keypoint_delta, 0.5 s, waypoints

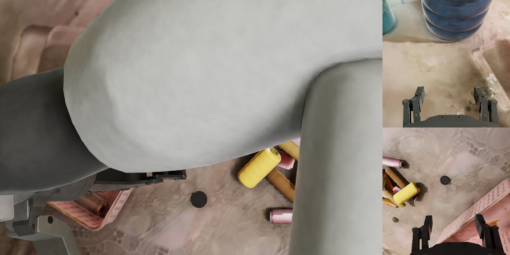R -168 597 89, 23 97 10, -96 24 -10, 64. L -587 452 197, 45 60 67, 84 -1 -55, 72. Camera 692, -19 95 23, 98 20 0

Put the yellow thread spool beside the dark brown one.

R584530488510463583548502502
